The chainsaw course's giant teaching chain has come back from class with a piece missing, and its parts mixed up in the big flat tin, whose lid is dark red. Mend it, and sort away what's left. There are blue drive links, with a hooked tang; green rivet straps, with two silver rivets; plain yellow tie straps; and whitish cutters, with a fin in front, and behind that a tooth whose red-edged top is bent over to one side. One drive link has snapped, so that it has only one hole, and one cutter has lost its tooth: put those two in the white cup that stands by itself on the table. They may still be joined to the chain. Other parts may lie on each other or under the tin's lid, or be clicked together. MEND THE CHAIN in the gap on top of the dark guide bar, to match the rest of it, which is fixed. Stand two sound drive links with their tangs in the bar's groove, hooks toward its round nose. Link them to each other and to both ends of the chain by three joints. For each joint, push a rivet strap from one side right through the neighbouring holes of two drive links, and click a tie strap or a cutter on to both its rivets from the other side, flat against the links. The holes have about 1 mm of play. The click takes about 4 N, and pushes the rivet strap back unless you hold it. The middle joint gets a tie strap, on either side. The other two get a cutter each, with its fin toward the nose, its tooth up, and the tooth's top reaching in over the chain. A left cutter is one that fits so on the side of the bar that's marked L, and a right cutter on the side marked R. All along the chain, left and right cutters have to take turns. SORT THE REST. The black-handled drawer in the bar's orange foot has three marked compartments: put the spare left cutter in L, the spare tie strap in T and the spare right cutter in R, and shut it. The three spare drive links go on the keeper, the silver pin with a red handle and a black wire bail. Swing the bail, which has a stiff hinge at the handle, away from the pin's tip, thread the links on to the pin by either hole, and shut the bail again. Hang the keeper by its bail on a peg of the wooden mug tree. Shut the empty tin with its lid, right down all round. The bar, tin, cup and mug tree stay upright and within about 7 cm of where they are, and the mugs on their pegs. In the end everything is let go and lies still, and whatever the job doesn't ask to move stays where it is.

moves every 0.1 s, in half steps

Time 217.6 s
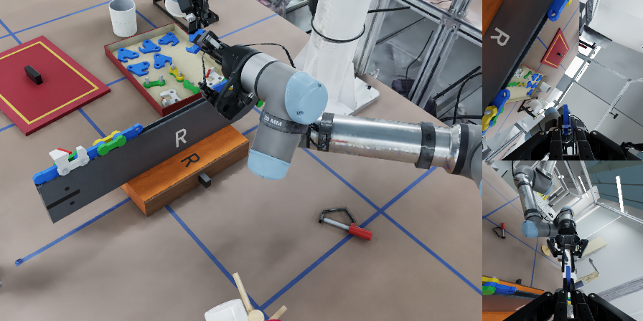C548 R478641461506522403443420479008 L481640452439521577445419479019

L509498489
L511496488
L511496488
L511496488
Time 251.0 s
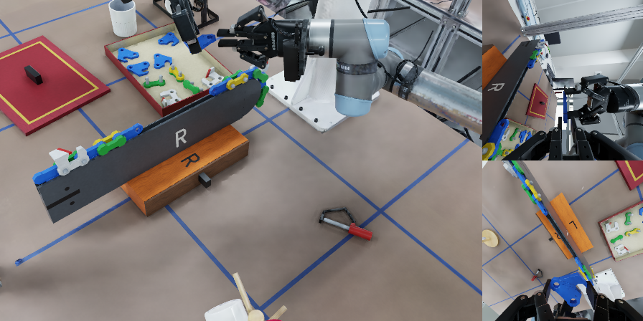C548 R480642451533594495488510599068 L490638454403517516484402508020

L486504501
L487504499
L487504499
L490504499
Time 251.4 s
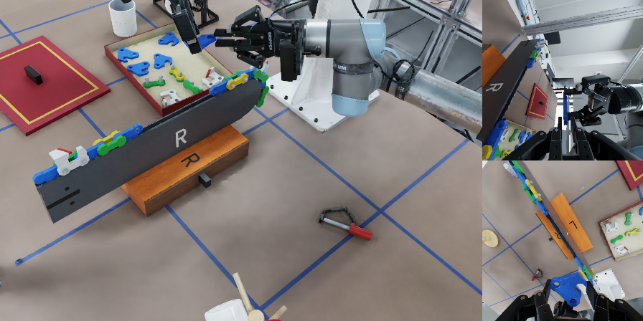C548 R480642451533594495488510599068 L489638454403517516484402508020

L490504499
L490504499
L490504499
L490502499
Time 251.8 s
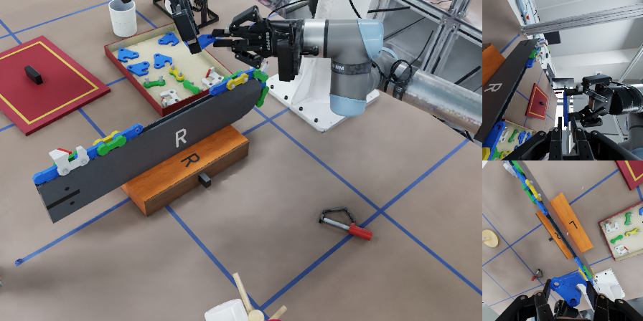C548 R480642451533594495488510599068 L488638454403517516484402508020

L490502499
L490502499
L490504499
L490504499
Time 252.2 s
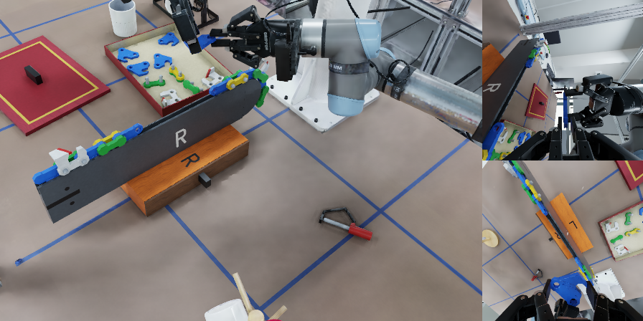C548 R480642451533594495488510599068 L487638455403517516484402508020

L490504499
L493502499
L494502498
L496502499
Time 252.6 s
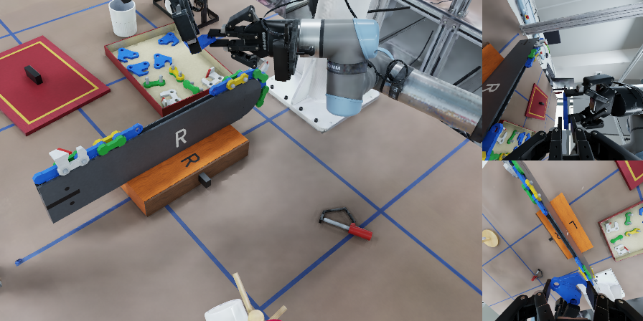C548 R480642451533594495488510599068 L486638455403517516484402508020

L497502497500500500480
L498502499500500500480
L498502499500500500480
hold
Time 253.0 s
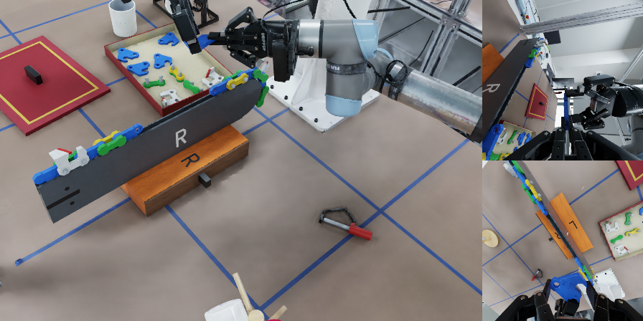C548 R480642451533594495488510599068 L486639455403517516484402508009

L500500500500500500491
L500500500500500500491
L500500500500500500491
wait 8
R502500501500500500514
R502500501500500500511
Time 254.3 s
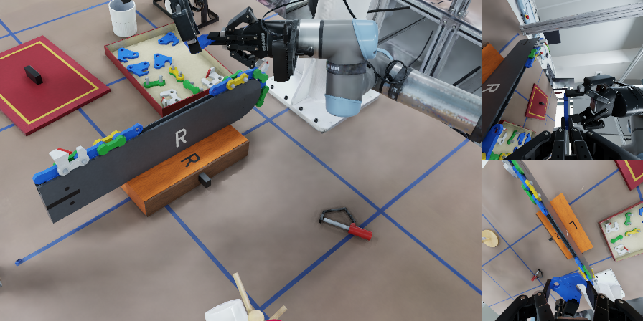C548 R480642451533594495488510599068 L486639455403517516484402508008

R500500500500500500511
R500500500500500500511
R500500500500500500511
hold
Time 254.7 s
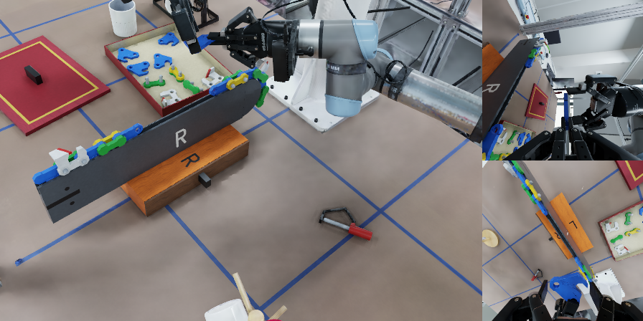C548 R480642451533594495488510599079 L486639455403517516484402508008

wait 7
R499492502
R496484502
R493476502
R489468501
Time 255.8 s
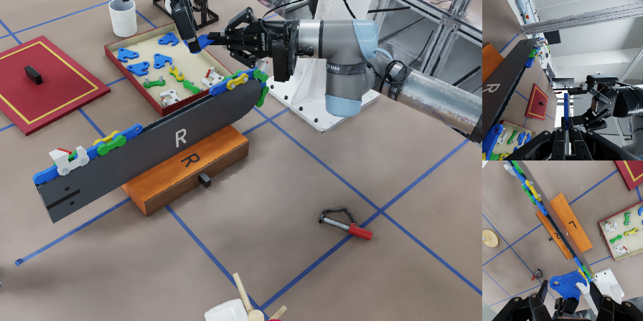C548 R480641451533594495488509599079 L486639455403517516484402508008

R486464501
R485462502
R469444523
R455428543
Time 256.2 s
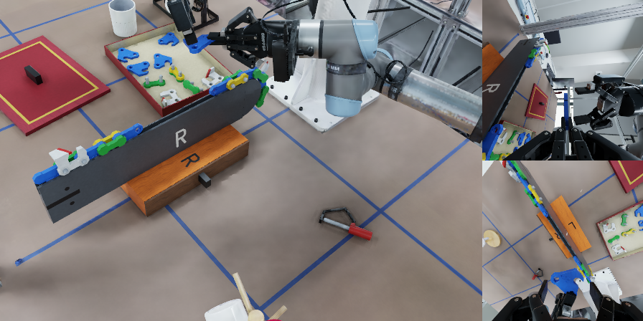C548 R478637452533594495488509599079 L486639455403517516484402508008

R440414562
R431406576
R442426564500500500509
R457446550500500500509
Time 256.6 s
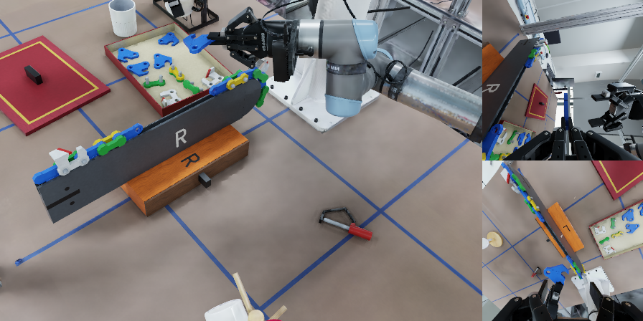C548 R470626460533594495487509599079 L486639455403517516484402508008

R472466532500500500509
R484482518500500500509
R491490511
R493496505
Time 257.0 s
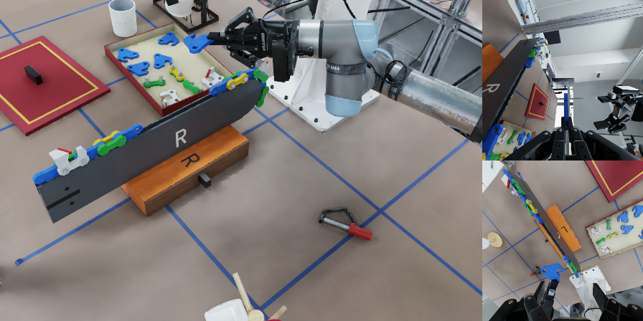C548 R468623462533594495487509599088 L486639455403517516484402508008

R496498502
R496498502
hold
hold
hold
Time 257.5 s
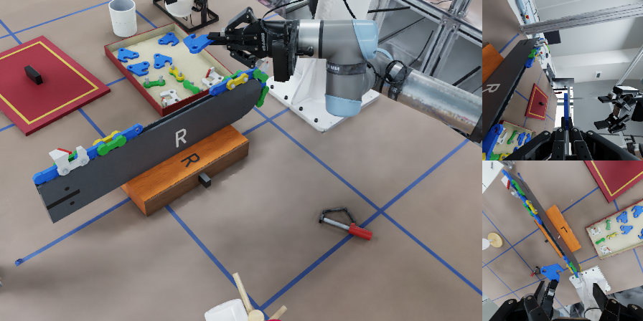C548 R468622463533594495487509599088 L486639455403517516484402508008

hold
R500508503
R497530513500492503500
R493562529502482504500
R488602550502468507500
R484642573503454508500
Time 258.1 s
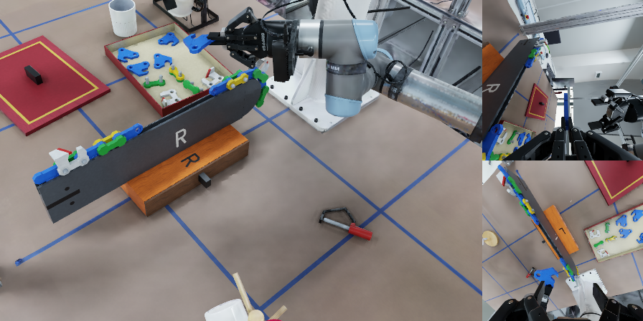C548 R466629466532595498481509598088 L486639455403517516484402508008

R480676602505442510500
R478706629506430511500
R475726656508418512500
R482676627508434509500
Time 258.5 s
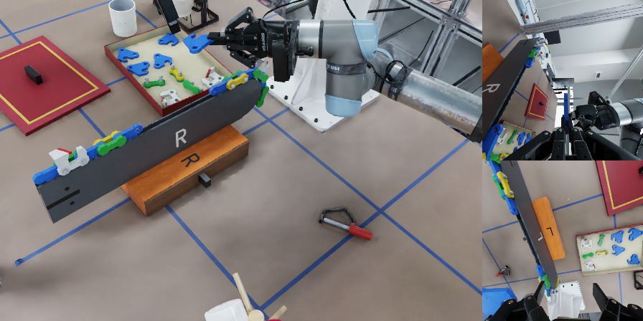C548 R463652480527596508455505589088 L486639455403517516484402508008

R482682649509428508500
R480684669510420506500
R485646639509436505500
R483656666510424504500
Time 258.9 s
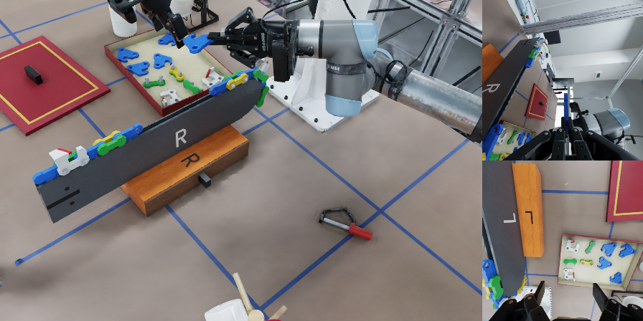C548 R461671496520596518433500574088 L486639455403517516484402508008

R479658689514416502500
R474664716517406499500
R479626676514424499500
R476618686515420498500
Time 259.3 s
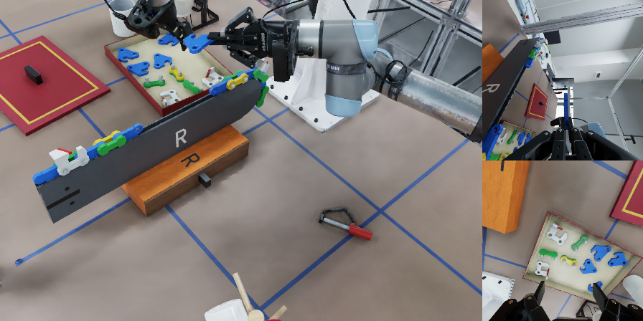C548 R458691521511595530410496544088 L486639455403517516484402508008

R472606690518418495500
R468600701519412493500
R466590704522412493500
R466574691521416491500
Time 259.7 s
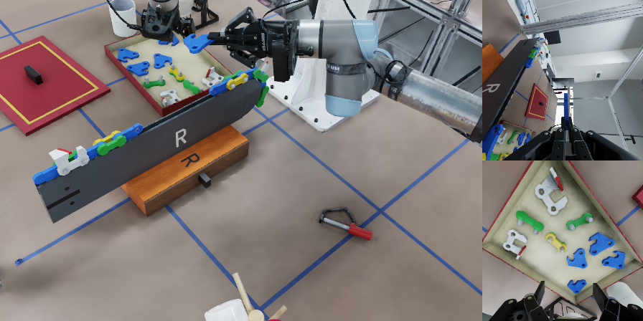C548 R455702542502592538401496515088 L486639455403517516484402508008

R468556668521426491500
R471540637517440493500
R478528598512456495500
R486516562508472497500
